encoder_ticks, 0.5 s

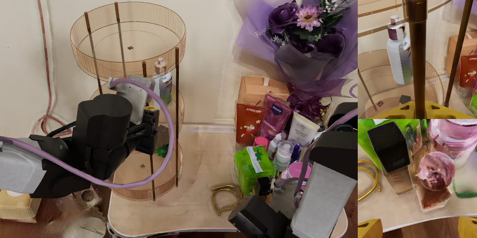R joints 56 100 8 26 46 60, 208 -210 97, 76 -15 -63, -22 -97 -3, 56. L joints -55 73 33 23 -35 -10, 287 58 331, 91 -32 -24, -34 -94 -1, 5. Camera -225 -15 806, 72 2 -69, 3 -100 0
2689,3181,2145,2344,2571,2726,56,1417,2883,2422,2314,1655,1938,5

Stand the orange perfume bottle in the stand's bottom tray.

2699,3358,2220,2336,2695,2845,60,1419,2886,2420,2298,1664,1928,0
